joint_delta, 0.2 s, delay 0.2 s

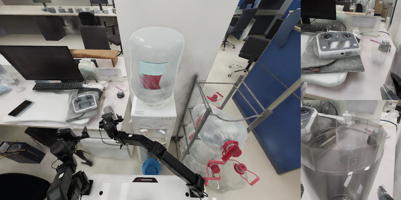R joints 62 154 118 26 40 5, 427 249 87, 92 36 -16, 37 -93 3, 87. L joints 36 47 5 39 28 1, 279 399 168, 99 14 -10, 14 -99 1, 87. Camera -105 -57 834, 69 1 -73, 2 -100 0

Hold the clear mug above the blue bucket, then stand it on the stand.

R535402340561536513501 L500500500500500500501
